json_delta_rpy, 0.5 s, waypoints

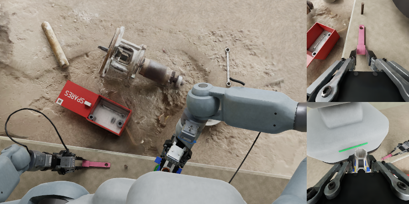R 122 6 384, -69 25 -68, 33 94 1, 34. L 115 324 118, 8 -65 -75, -99 -12 0, 24. Camera 100 44 1551, 21 3 -98, 14 -99 0

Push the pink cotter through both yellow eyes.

{"right": {"position": {"x": 0.6, "y": -0.3, "z": -15.4}, "rotation": {"roll": 0.0, "pitch": 0.0, "yaw": -0.1}, "grip": 0.00}, "left": {"position": {"x": -1.8, "y": -1.2, "z": -0.9}, "rotation": {"roll": 0.0, "pitch": 0.2, "yaw": 0.1}, "grip": 0.00}}
